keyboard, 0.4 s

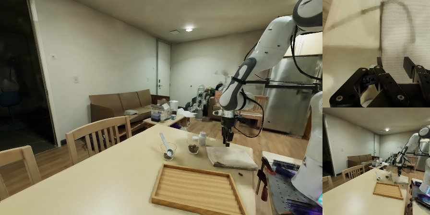R 407 394 708, -1 99 -13, -17 -13 -98, 43. Camera 437, 0 23 97, 100 -1 0

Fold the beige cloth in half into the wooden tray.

> f5
